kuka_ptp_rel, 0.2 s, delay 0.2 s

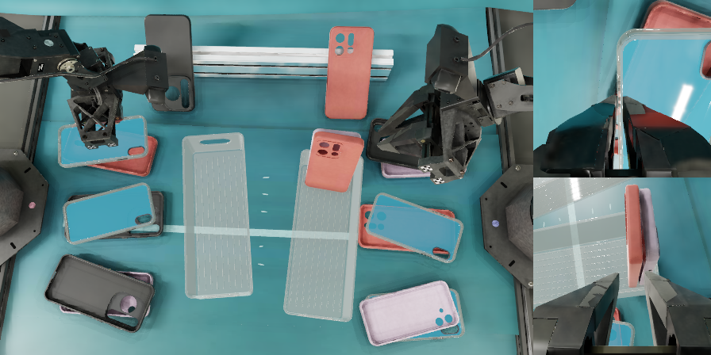R joints -31 -35 53 41 38 -41, 82 -177 186, -2 72 -69, 96 -18 -22, 17. L joints 35 -8 44 0 54 25, 151 252 62, 0 1 -100, -99 -17 0, 2. Camera -158 -31 790, 28 3 -96, 4 -100 -2

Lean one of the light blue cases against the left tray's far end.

R: PTP_REL {A1 -0.87, A2 4.42, A3 -9.19, A4 -2.97, A5 4.54, A6 11.01}
R: GRIP(33.5)
L: PTP_REL {A1 -1.03, A2 -1.05, A3 -3.47, A4 -1.28, A5 -1.56, A6 -5.51}
L: GRIP(0.0)
